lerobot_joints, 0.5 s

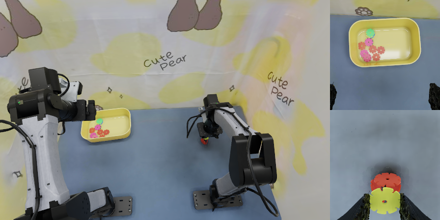R joints 1 89 57 -53 0 -5, 272 -226 61, 7 0 -100, 9 -100 0, 31. L joints 12 77 99 -84 6 10, 275 273 312, 49 0 -87, 1 -100 1, 94. Camera -89 -5 841, 56 -4 -83, -7 -100 0
{"right_j1.pos": 0.6, "right_j2.pos": 89.0, "right_j3.pos": 56.7, "right_j4.pos": -53.3, "right_j5.pos": -0.3, "right_j6.pos": -5.2, "right_grip.pos": 33, "left_j1.pos": 12.0, "left_j2.pos": 76.6, "left_j3.pos": 98.9, "left_j4.pos": -83.6, "left_j5.pos": 6.2, "left_j6.pos": 9.8, "left_grip.pos": 100}

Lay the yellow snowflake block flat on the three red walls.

{"right_j1.pos": 0.3, "right_j2.pos": 88.5, "right_j3.pos": 56.2, "right_j4.pos": -53.4, "right_j5.pos": -0.3, "right_j6.pos": -5.9, "right_grip.pos": 28, "left_j1.pos": 12.0, "left_j2.pos": 76.6, "left_j3.pos": 98.9, "left_j4.pos": -83.6, "left_j5.pos": 6.2, "left_j6.pos": 9.8, "left_grip.pos": 100}
